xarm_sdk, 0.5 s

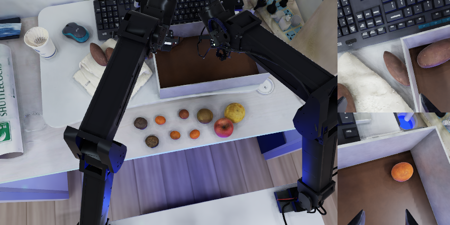R 501 -189 133, 49 -39 -78, -34 -91 24, 38. L 506 80 189, 56 9 -82, -17 -96 -22, 70. Camera 73 93 821, 31 -6 -95, -18 -98 1
right.set_servo_cartesian([501.3, -188.8, 133.4, 162.7, -35.3, -10.5])
right.set_gripper_position(369)
left.set_servo_cartesian([506.5, 79.9, 189.4, -165.0, -31.4, -18.1])
left.set_gripper_position(677)

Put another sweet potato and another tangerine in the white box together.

right.set_servo_cartesian([390.6, -71.6, 164.7, 169.3, -36.1, -7.7])
right.set_gripper_position(587)
left.set_servo_cartesian([480.7, 165.8, 174.6, -180.2, -26.2, 30.0])
left.set_gripper_position(687)
